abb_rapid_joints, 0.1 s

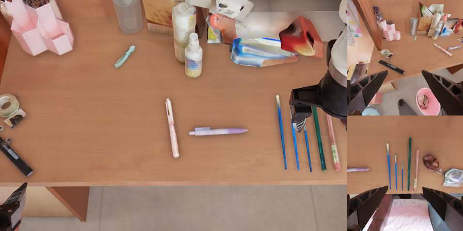R joints 30 -61 -60 -81 172 50 -35, 453 -230 87, -6 0 -100, -1 -100 0, 78. L joints 115 -81 -125 -134 9 50 -54, 352 307 99, 78 -21 -59, -26 -97 -1, 80. Camera 153 1 703, 47 4 -88, 1 -100 -4
T_ROB_R: MoveAbsJ [30.4,-60.8,-60.4,-81.3,171.8,50.4,-34.8], vmax, fine, tool0;
T_ROB_R: g_MoveTo 78.5;
T_ROB_L: MoveAbsJ [114.7,-81.1,-125.1,-133.7,9.4,50.4,-54.4], vmax, fine, tool0;
T_ROB_L: g_MoveTo 79.6;

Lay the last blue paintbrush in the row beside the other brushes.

Stop;
